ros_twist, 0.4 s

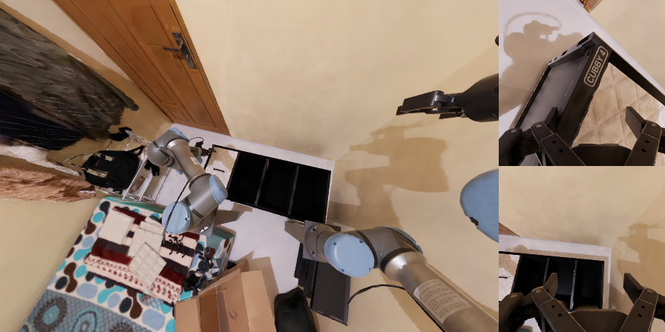R 374 -362 1275, 49 1 -87, -1 -100 -1, 88. L 569 584 319, 35 -35 -87, 34 -81 47, 88. Camera 71 -20 1598, 31 15 -94, 18 -98 -10

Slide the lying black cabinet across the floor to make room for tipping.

right_twist: {linear: {x: 0.000, y: 0.000, z: 0.000}, angular: {x: 0.00, y: 0.00, z: 0.00}}
right_gripper: {position: 0.088}
left_twist: {linear: {x: 0.005, y: 0.002, z: 0.001}, angular: {x: 0.00, y: 0.00, z: 0.00}}
left_gripper: {position: 0.088}
